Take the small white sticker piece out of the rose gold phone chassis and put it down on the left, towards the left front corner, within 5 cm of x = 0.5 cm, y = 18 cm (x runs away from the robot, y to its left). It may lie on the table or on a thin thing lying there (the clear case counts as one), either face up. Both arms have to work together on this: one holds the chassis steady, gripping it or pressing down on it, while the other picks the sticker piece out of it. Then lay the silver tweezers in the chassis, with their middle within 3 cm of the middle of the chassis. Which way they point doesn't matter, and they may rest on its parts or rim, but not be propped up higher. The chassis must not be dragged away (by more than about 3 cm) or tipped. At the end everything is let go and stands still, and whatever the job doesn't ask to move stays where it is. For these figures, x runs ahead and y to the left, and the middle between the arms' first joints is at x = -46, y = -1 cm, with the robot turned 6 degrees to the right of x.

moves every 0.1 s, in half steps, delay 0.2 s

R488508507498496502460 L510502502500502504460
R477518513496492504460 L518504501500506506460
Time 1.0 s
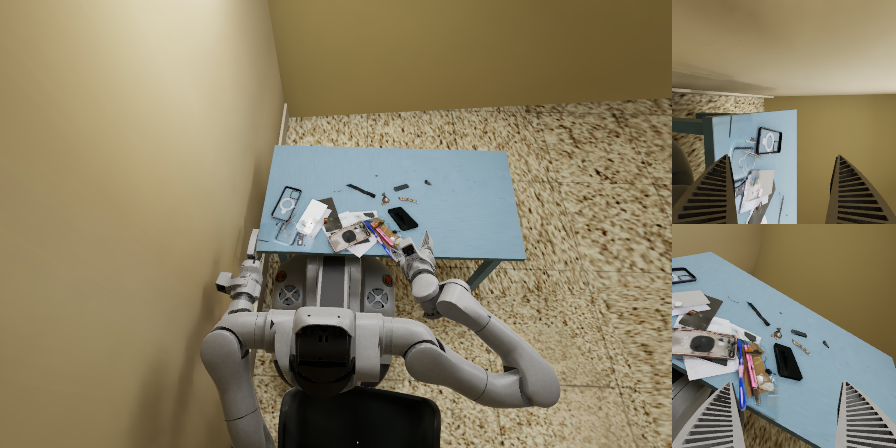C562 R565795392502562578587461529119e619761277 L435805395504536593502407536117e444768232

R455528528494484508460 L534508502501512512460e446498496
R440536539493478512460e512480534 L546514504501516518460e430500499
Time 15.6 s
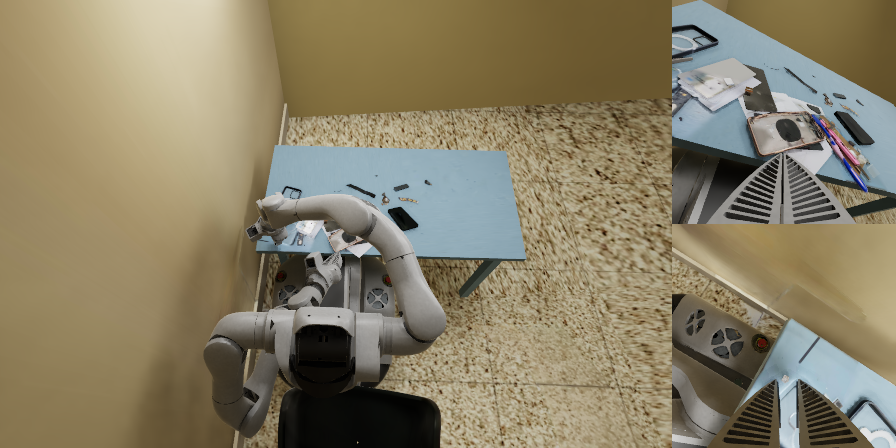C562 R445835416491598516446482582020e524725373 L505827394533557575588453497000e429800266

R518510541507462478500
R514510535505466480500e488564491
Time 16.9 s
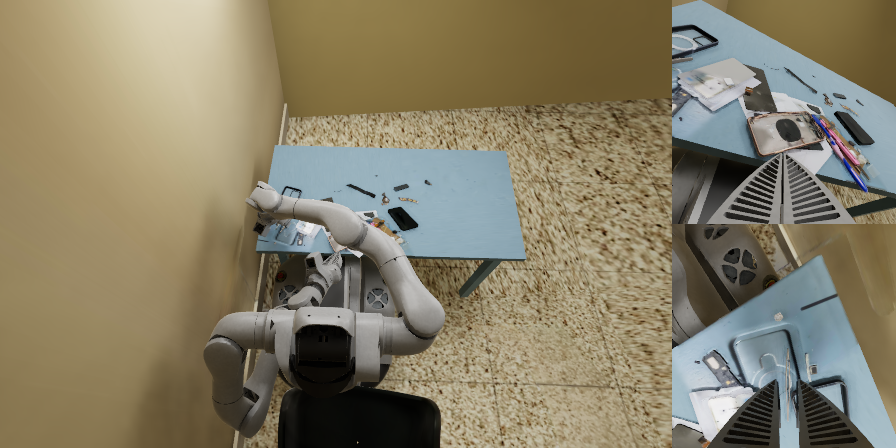C562 R452837432508596526416492553020e519742369 L505827394533557575588453497000e429800266

R498524494e491534488
R498518494
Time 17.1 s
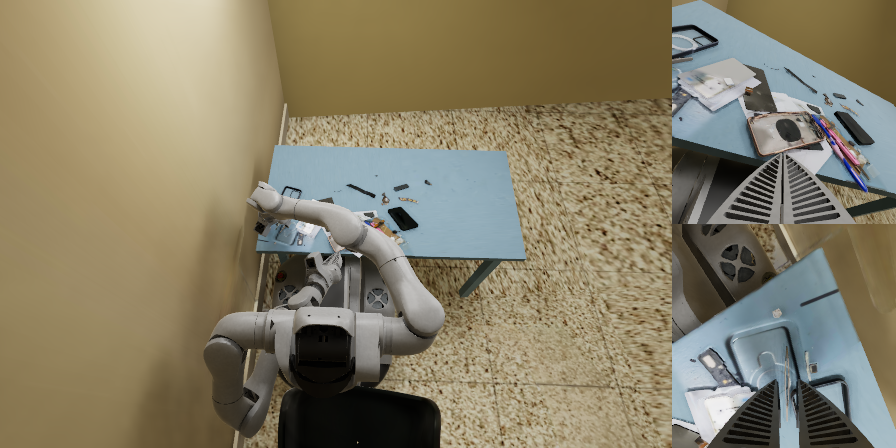C562 R452839432508596526416492553020e519744368 L505827394533557575588453497000e429800266

R502516494
R500506498
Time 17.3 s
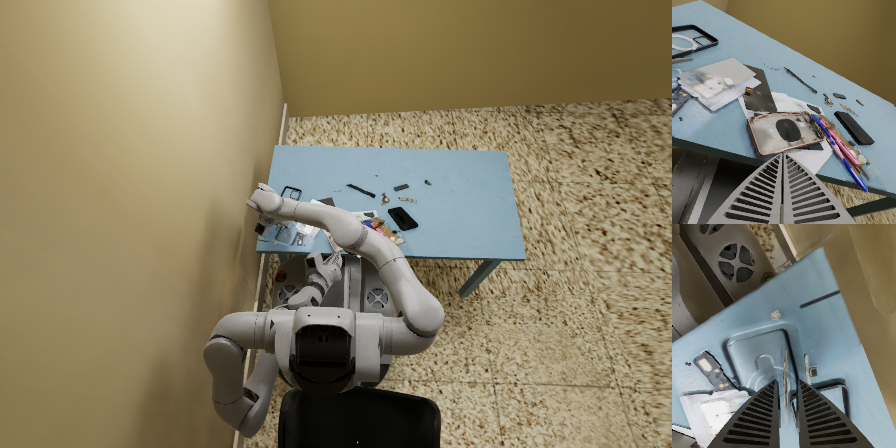C562 R452841431508597525416493554020e518746367 L505827394533557575588453497000e429800266

hold
hold
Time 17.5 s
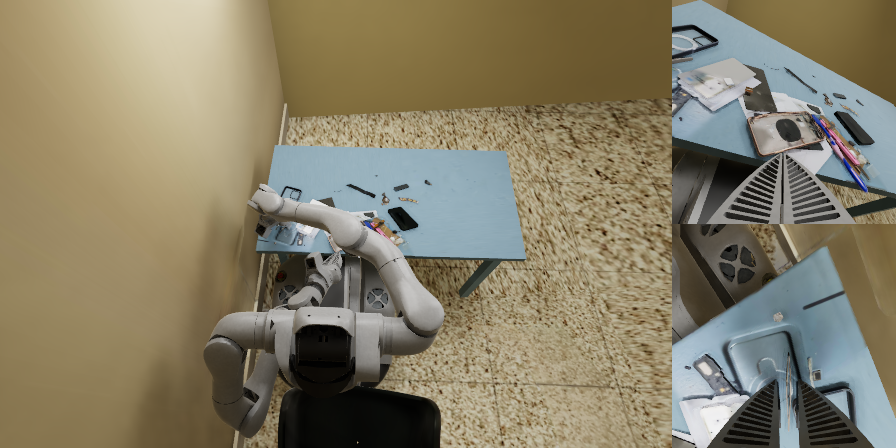C562 R452841431508597525416493554020e518747367 L505827394533557575588453497000e429800266

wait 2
R498500498500500500486
R498500498500500500486
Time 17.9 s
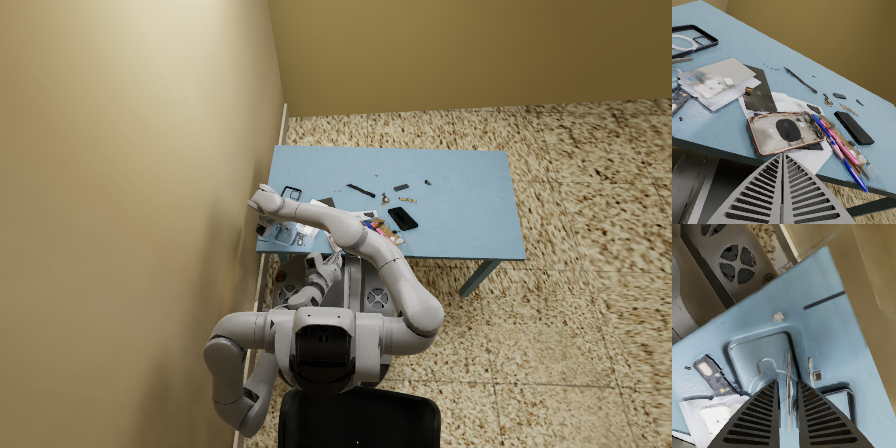C562 R452841431508597525416493554020e518747367 L505827394533557575588453497000e429800266

hold
hold
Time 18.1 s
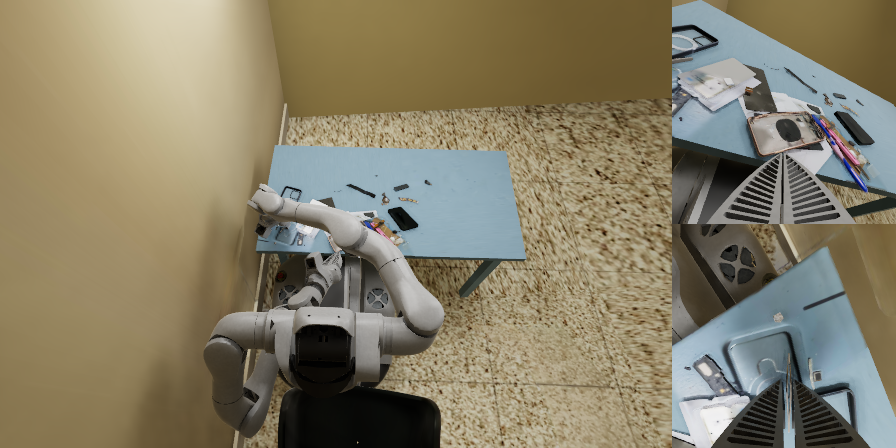C562 R452841431508597525416493554004e518747367 L505827394533557575588453497000e429800266

hold
hold
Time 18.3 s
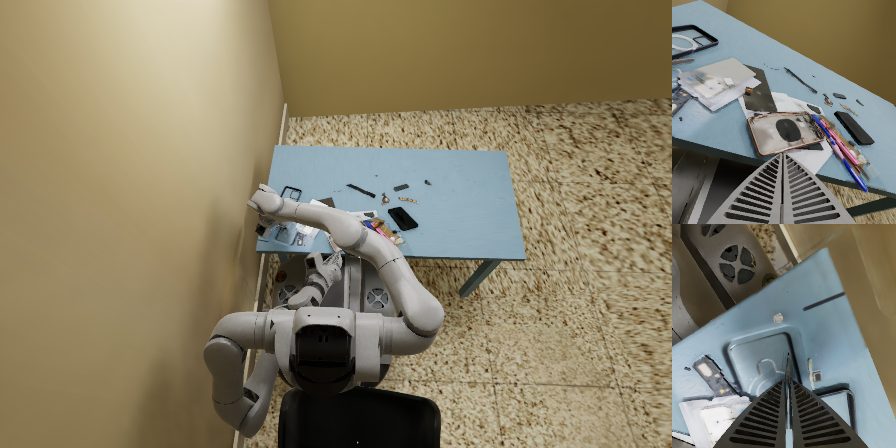C562 R452841431508597525416493554004e518747367 L505827394533557575588453497000e429800266

R500488500
R500478500
R510456502
